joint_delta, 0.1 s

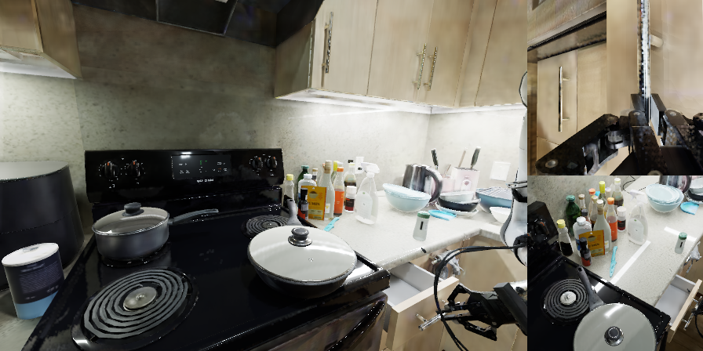R joints -23 42 -22 -134 103 117 -57, 407 -221 -132, 66 39 -64, 70 1 72, 13. Camera 165 467 365, 89 -42 -20, -42 -91 2

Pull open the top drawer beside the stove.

R520459458432443561531487
